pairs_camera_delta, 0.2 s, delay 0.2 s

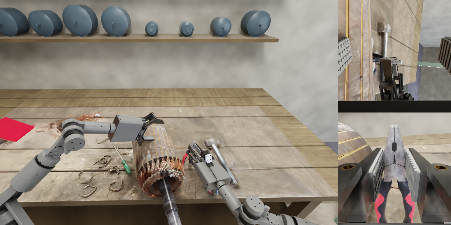R 111 161 730, -34 -47 81, 93 -8 35, 22. L -47 76 686, 74 11 67, 47 -79 -39, 81. Base. Camera 698, 0 -82 -57

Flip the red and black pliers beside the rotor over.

R: position x=+0 y=+11 z=+3 rotation rx=+10.2 ry=-2.3 rz=+2.9 grip=-7 | L: position x=+0 y=+2 z=+1 rotation rx=-0.8 ry=-0.8 rz=+1.1 | base forward=+0 left=+0 turn_left=+0.0
